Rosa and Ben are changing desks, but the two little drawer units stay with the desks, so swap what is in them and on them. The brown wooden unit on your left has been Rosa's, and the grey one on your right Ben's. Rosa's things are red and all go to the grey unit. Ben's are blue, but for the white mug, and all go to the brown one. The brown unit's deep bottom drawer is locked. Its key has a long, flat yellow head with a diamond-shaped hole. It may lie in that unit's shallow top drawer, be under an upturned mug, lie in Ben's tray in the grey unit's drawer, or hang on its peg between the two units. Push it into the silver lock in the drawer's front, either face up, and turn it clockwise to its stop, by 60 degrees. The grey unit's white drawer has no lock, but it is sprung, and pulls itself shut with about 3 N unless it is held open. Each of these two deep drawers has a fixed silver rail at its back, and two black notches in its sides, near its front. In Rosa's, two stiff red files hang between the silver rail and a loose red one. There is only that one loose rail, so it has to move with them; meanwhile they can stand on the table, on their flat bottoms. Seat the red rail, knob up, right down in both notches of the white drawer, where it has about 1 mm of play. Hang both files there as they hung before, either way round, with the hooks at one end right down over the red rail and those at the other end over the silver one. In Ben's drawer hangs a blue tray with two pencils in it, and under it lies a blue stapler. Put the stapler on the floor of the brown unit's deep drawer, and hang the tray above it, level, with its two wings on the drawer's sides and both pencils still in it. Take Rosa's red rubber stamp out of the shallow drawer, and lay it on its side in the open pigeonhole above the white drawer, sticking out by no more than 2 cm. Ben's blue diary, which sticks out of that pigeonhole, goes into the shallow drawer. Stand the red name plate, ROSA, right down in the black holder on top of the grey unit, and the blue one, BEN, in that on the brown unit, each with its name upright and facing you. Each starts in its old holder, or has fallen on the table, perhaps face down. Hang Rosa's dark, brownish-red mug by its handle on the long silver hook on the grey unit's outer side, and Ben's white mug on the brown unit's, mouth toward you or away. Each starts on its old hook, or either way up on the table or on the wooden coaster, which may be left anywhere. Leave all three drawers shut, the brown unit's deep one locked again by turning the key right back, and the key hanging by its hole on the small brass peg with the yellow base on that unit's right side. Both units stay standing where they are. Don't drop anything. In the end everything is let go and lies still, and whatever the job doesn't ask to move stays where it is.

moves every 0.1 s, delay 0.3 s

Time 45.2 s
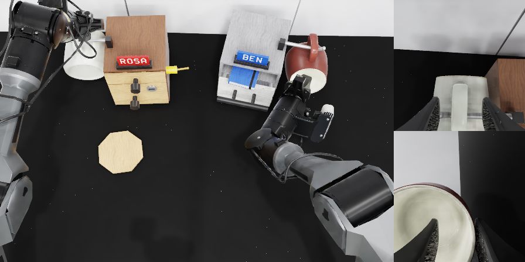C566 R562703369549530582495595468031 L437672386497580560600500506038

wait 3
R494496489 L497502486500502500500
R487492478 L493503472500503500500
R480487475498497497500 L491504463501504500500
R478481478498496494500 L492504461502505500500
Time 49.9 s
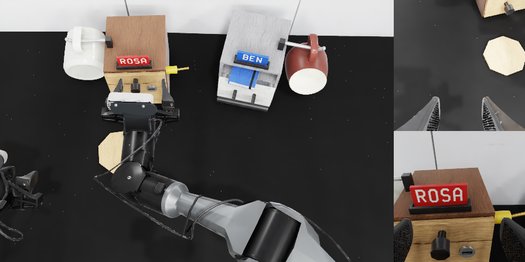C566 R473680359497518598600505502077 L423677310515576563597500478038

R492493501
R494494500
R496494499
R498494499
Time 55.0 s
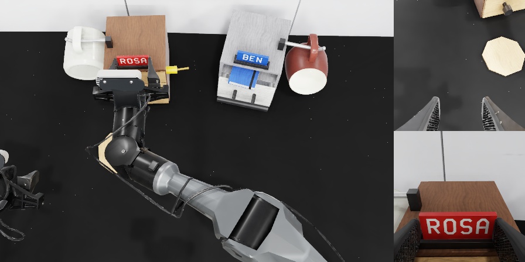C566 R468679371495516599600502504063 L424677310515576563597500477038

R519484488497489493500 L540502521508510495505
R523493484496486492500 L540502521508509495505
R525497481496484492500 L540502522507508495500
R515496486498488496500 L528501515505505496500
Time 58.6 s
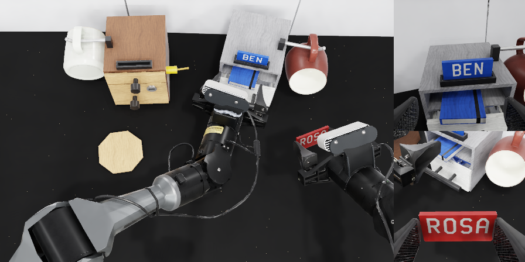C566 R553673325467557575593504537063 L522679360531522593595502468078

R522507480491507498500 L505496501502497499500
R521504482492507498500 L500496500
R521503482492507498500 L499495500
R518502484492506498500 L500495499
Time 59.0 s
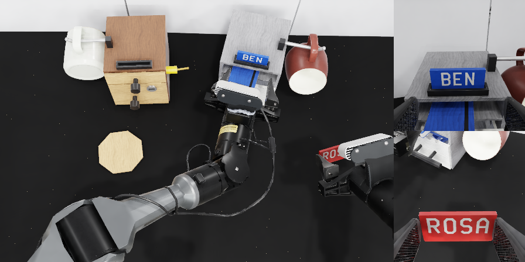C566 R563675318477565572596503528063 L527679362526517595596500473078

R514502486493505499500 L500495499
R512501488494505499500 L500496499
R509501489495504499500 L500498499
R508501490496503499500
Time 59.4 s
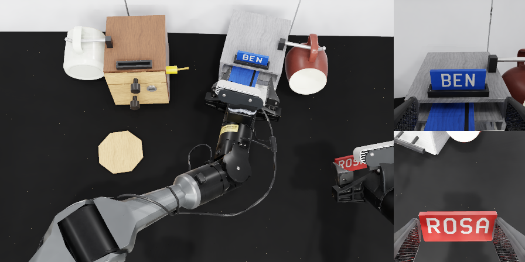C566 R570676314484571569598502520063 L526679363525516595597500474078

R508501491496503499500
R507501491496503500500
R507501492496503500500
R504500493497502500500
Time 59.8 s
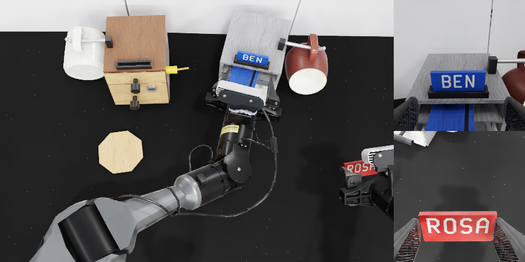C566 R574676312488574567599502516063 L526679362525516596597501475078

R502500494
R500500495
R500500496
R499500496
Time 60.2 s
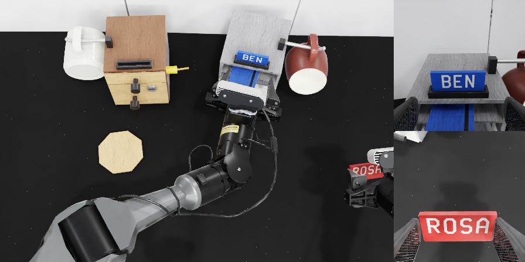C566 R576676311490575565599502513063 L527679362525516596597501475078

R499500496
R499500497
R499500498
hold
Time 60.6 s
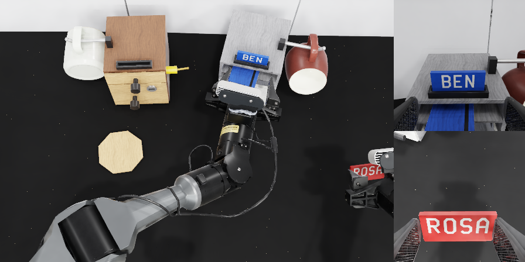C566 R576676310490576565599502513063 L527679362525516596597501475078

hold
hold
hold
L500500509
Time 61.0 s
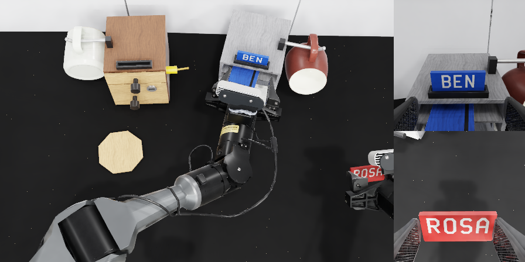C566 R576676310490576564599502512063 L527679362525516596597501475078

L501500516501499499500
L501501516
L501506516
L502508515
L503508515
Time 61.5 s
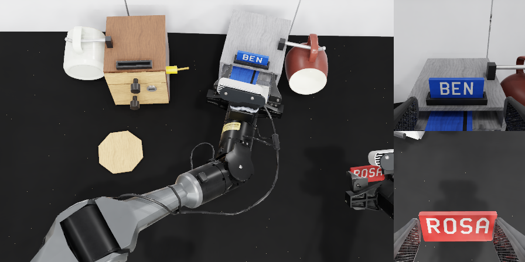C566 R576676310490576564599502512063 L527677364525514596597500475078

L503507510
L502508509
L502508509
L502508510
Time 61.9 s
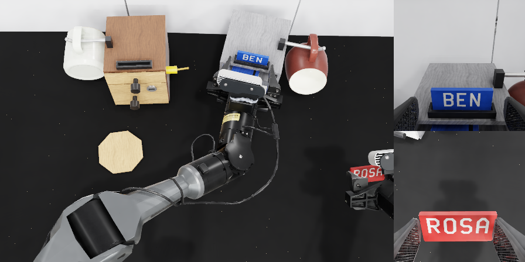C566 R576676310490576564599502512063 L527677369524513596597500476078

L502508509
L502507508
L502507508
L501507506
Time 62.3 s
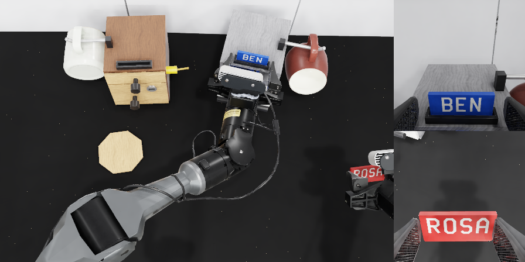C566 R576676310490576564599502512063 L528677371524513596597500476078

L500507505
L500507503
L501507503
L501506503
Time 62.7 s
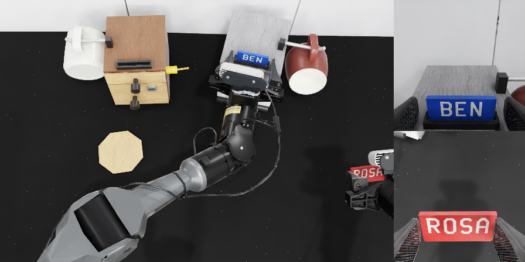C566 R576676310490576564599502512063 L528678372524513596597500476078

L501506503
L500505502499501500495
L500503501499500500495
L500502500500500500492
L500501500500500501492
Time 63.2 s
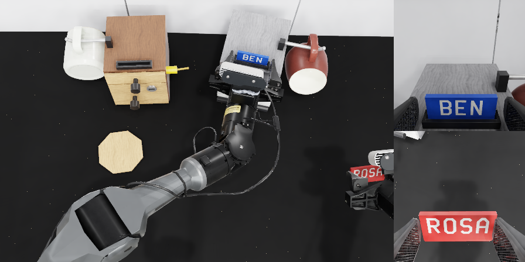C566 R576676310490576564599502512063 L528679373524514596597500476077

L500500500500500500492
L500500500500500500492
L500500500500500500492
L499500500500500500492
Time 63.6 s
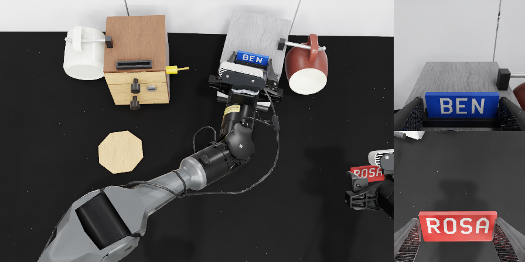C566 R576676310490576564599502512063 L528679373524515596597500476067

L499500500500500500495
L499500500500500500495
L499500500500500500506
hold
